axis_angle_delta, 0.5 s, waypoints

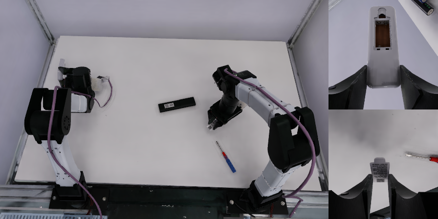R 270 -169 72, 2 1 -100, -80 -60 -2, 24. L 470 437 95, 76 56 -33, -51 21 -83, 46. Camera -163 6 945, 49 1 -87, 2 -100 0

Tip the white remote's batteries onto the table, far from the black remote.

right position: 0.0 0.0 0.0; rotation: 0.86 0.39 0.33 0.1; gripper: 1.2
left position: 0.5 -8.0 1.2; rotation: -0.70 -0.60 -0.39 18.8; gripper: 3.1
